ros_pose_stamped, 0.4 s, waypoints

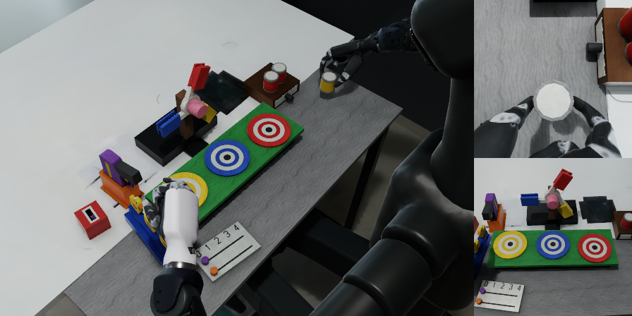R 478 -345 72, -1 50 -86, 100 1 0, 40, tips 12 92 170, 12 149 186, -2 93 119, -22 96 123, -41 100 123. L 430 284 223, 88 -8 -48, 15 -90 41, 52, tips 31 96 166, 32 169 174, 30 105 106, 50 108 102, 68 113 99. Camera -67 579 1036, 43 -45 -78, -72 -70 0
right_pose: {position: {x: 0.4780, y: -0.3454, z: 0.0719}, orientation: {x: -0.678, y: -0.687, z: -0.182, w: 0.186}}
right_gripper: {position: 0.0404}
right_thumb: {thumb_x: 0.0124, thumb_y: 0.0922, thumb_z: 0.1699}
right_index: {index_x: 0.0125, index_y: 0.1494, index_z: 0.1865}
right_middle: {middle_x: -0.0022, middle_y: 0.0927, middle_z: 0.1185}
right_ring: {ring_x: -0.0216, ring_y: 0.0964, ring_z: 0.1234}
right_little: {little_x: -0.0407, little_y: 0.0998, little_z: 0.1226}
left_pose: {position: {x: 0.4296, y: 0.2843, z: 0.2235}, orientation: {x: 0.842, y: 0.171, z: 0.491, w: 0.145}}
left_gripper: {position: 0.0520}
left_thumb: {thumb_x: 0.0306, thumb_y: 0.0964, thumb_z: 0.1663}
left_index: {index_x: 0.0323, index_y: 0.1691, index_z: 0.1741}
left_middle: {middle_x: 0.0304, middle_y: 0.1054, middle_z: 0.1057}
left_ring: {ring_x: 0.0505, ring_y: 0.1079, ring_z: 0.1023}
left_little: {little_x: 0.0675, little_y: 0.1134, little_z: 0.0993}

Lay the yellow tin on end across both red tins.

right_pose: {position: {x: 0.4814, y: -0.3439, z: 0.0771}, orientation: {x: -0.679, y: -0.686, z: -0.183, w: 0.186}}
right_gripper: {position: 0.0243}
right_thumb: {thumb_x: 0.0124, thumb_y: 0.0914, thumb_z: 0.1701}
left_pose: {position: {x: 0.4299, y: 0.2844, z: 0.2228}, orientation: {x: 0.841, y: 0.174, z: 0.491, w: 0.145}}
left_gripper: {position: 0.0564}
left_thumb: {thumb_x: 0.0306, thumb_y: 0.0977, thumb_z: 0.1662}
left_index: {index_x: 0.0323, index_y: 0.1676, index_z: 0.1741}
